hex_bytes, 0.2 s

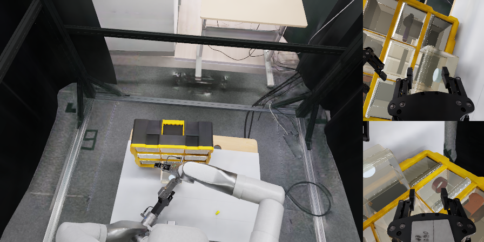R -78 1145 370, -53 79 31, -79 -59 17, 43. L -29 1243 275, 58 -3 81, 32 93 -19, 49. Camera 1346, 2 87 49, 100 -2 0

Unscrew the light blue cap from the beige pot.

81173383B97187674A5F48017FC7DD7F7824702497
